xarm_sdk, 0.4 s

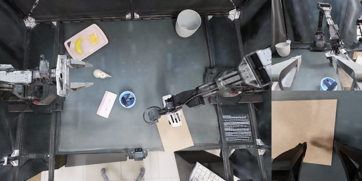R -142 -172 18, -19 -4 -98, 96 21 -20, 53. L 11 173 291, 3 -100 -2, -100 -3 3, 63. Camera -175 12 897, 19 -1 -98, -4 -100 0
right.set_servo_cartesian([-142.0, -171.5, 18.1, -168.5, 0.0, 102.3])
right.set_gripper_position(716)
left.set_servo_cartesian([10.5, 172.7, 291.2, 122.2, -88.0, -30.5])
left.set_gripper_position(850)

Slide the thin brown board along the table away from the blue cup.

right.set_servo_cartesian([-177.1, -181.6, 17.9, -168.5, 0.1, 101.6])
right.set_gripper_position(706)
left.set_servo_cartesian([10.5, 172.6, 291.1, 123.0, -88.0, -31.3])
